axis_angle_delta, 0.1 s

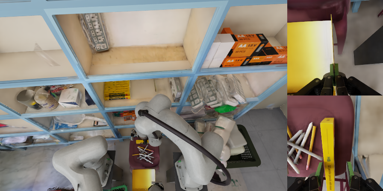R 226 -8 -346, 0 -9 -100, 100 4 0, 50. L -116 -97 -470, 59 2 -81, 3 -100 0, 3. Camera -128 -15 984, 53 3 -85, 3 -100 -1

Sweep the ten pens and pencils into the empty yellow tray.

right position: -1.1 -1.3 0.3; rotation: -0.18 -0.04 -0.98 2.4; gripper: 5.1
left position: 0.0 0.3 0.1; rotation: 0.99 0.03 0.12 0.3; gripper: 0.0
